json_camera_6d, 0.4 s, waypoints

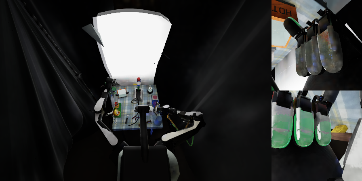R 140 211 1304, -1 54 84, 100 3 -1, 28, tips 49 104 69, 59 59 79, 27 85 -5, 45 78 -12, 57 80 -32. L -228 12 1346, 52 67 53, -27 -46 85, 31, tips 37 -102 74, 40 -49 79, 18 -76 6, 34 -76 -8, 49 -75 -21. Camera 1256, 0 -55 -84
{"right": {"position": [0.140, 0.211, 1.304], "rotation": [0.034, -0.840, 0.542, 0.999, 0.033, -0.012], "gripper": 0.028, "thumb": [0.049, 0.104, 0.069], "index": [0.059, 0.059, 0.079], "middle": [0.027, 0.085, -0.005], "ring": [0.045, 0.078, -0.012], "little": [0.057, 0.080, -0.032]}, "left": {"position": [-0.228, 0.012, 1.346], "rotation": [-0.812, 0.581, 0.057, -0.269, -0.458, 0.847], "gripper": 0.031, "thumb": [0.037, -0.102, 0.074], "index": [0.040, -0.049, 0.079], "middle": [0.018, -0.076, 0.006], "ring": [0.034, -0.076, -0.008], "little": [0.049, -0.075, -0.021]}}

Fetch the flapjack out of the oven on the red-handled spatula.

{"right": {"position": [0.138, 0.234, 1.332], "rotation": [0.021, -0.841, 0.541, 1.000, 0.014, -0.016], "gripper": 0.025, "thumb": [0.049, 0.104, 0.068], "index": [0.059, 0.059, 0.079], "middle": [0.027, 0.085, -0.005], "ring": [0.045, 0.078, -0.012], "little": [0.057, 0.080, -0.032]}, "left": {"position": [-0.223, 0.024, 1.345], "rotation": [-0.805, 0.530, 0.267, -0.244, -0.706, 0.665], "gripper": 0.037, "thumb": [0.037, -0.102, 0.073], "index": [0.040, -0.050, 0.079], "middle": [0.018, -0.076, 0.006], "ring": [0.034, -0.076, -0.008], "little": [0.048, -0.075, -0.021]}}
